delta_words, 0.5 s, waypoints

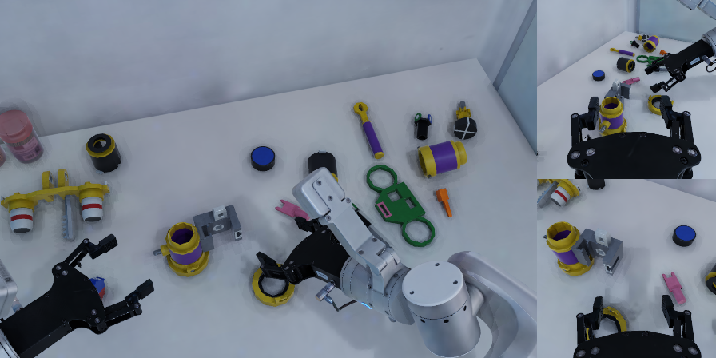R 24 679 334, -59 57 58, 70 0 71, 69. L -167 584 254, 74 9 66, 67 -1 -75, 68. Camera 744, 0 84 54, 100 0 0

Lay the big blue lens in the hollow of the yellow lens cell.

R left 12 up 13 away 92 tipnear 4 cw 6 tipright 3 close 4 L right 0 open 1
